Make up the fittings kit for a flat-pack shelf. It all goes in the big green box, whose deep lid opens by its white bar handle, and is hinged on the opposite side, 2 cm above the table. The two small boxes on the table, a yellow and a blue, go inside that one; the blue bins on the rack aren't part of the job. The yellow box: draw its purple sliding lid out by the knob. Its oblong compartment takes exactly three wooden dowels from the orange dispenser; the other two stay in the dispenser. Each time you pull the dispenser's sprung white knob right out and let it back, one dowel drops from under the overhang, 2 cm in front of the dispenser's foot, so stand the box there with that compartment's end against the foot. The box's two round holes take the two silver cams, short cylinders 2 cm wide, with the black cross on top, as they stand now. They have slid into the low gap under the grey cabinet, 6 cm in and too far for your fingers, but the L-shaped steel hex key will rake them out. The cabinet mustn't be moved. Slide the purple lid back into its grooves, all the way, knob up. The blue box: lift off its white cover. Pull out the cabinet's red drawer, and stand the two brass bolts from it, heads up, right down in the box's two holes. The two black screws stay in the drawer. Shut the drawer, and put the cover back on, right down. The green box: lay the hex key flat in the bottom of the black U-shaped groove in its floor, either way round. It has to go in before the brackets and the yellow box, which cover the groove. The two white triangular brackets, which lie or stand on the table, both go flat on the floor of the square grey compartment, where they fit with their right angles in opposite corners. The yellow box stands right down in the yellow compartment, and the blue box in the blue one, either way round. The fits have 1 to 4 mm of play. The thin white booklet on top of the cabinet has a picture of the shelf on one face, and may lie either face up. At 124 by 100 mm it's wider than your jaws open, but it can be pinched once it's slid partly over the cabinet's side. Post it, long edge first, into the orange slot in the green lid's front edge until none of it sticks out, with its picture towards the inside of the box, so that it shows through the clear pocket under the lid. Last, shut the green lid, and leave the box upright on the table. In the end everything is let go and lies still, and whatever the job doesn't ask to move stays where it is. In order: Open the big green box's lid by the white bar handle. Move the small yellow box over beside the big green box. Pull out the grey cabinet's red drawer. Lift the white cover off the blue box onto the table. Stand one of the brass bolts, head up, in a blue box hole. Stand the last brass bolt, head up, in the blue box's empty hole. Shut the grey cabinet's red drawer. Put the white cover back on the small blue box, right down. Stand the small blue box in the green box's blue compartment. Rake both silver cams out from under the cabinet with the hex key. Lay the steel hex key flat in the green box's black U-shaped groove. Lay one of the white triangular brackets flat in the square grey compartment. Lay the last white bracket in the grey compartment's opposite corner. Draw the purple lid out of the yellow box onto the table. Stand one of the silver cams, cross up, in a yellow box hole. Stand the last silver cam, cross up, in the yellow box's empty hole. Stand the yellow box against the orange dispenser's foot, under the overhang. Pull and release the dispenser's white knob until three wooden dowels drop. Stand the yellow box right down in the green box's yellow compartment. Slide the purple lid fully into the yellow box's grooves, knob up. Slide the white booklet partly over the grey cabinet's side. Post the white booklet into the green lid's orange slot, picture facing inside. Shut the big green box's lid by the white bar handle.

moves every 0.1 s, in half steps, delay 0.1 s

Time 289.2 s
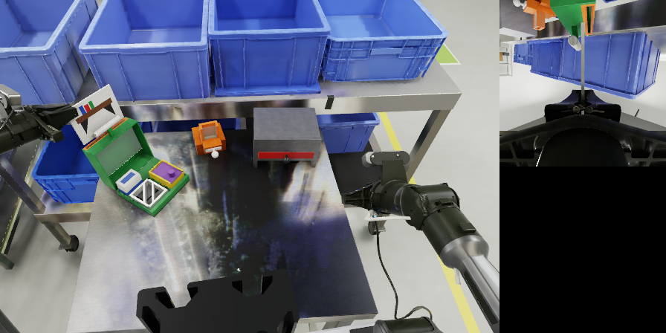C549 R568652359492576564401498490000 L399627400560518578420512559004

L479492519503486482496
L481490517502488486496
L486492514501490490496
L491496509501494492496
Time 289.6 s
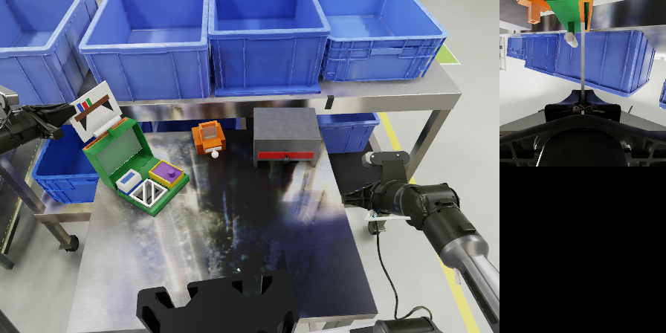C549 R568652359492576564401498490000 L397626401557515581418515555004

L495498505
hold
hold
hold
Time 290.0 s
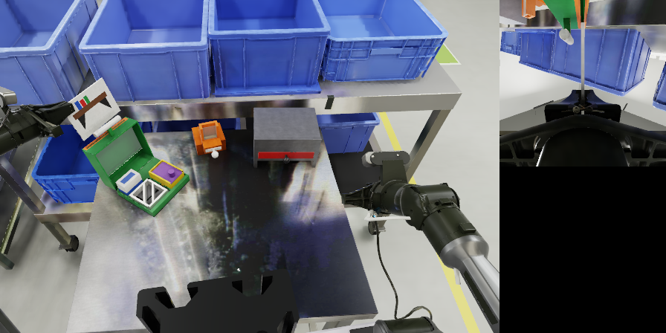C549 R568652359492576564401498490000 L396626402556513582417517553004

hold
L496500501498502498496
L490502502499502494496
L490504502499502494496
L492506499
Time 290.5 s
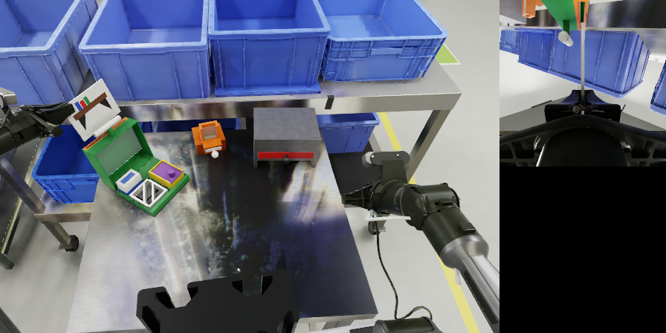C549 R568652359492576564401498490000 L395628403556513582417520553004

L500504498
L505504497
L509506495502506500496
L509512495502506500496
